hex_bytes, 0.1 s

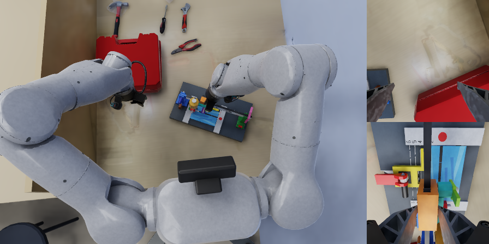R 103 936 387, -20 98 7, -33 0 -94, 22. L -199 852 358, 1 100 6, -93 -1 36, 81. Camera 1057, 0 95 30, 100 0 0

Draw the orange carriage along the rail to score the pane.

8488007F1800800800FFF800800800800800800000
